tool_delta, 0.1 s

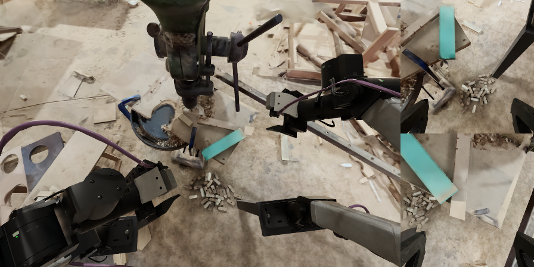R 230 459 227, -49 84 24, 16 -19 97, 75. L -76 434 27, 66 67 33, 45 -2 -89, 72. Camera 614, 1 94 35, 100 -1 0

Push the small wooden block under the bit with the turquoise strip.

R508485532513508474500 L514499498501507502499
